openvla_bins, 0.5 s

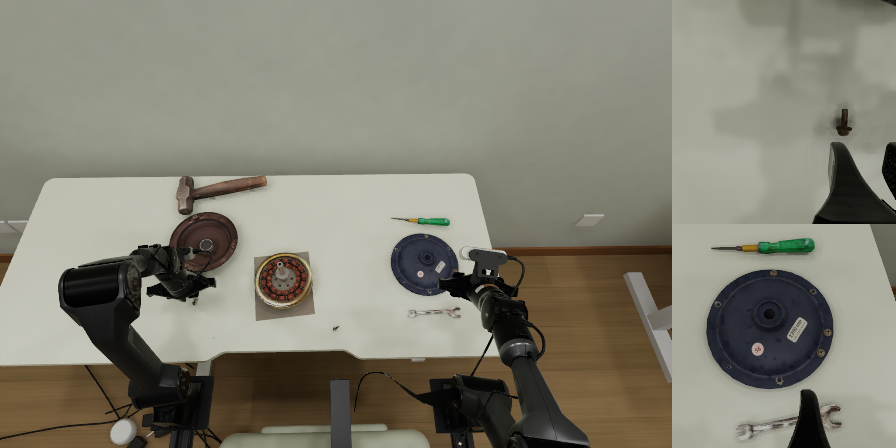R 304 124 899, 5 -15 99, 99 10 -3, 57. L -384 189 1032, -1 52 85, 99 -13 9, 24. Camera 1048, 1 -50 -87

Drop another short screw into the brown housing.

128 128 128 128 128 128 147 127 145 151 128 128 128 61
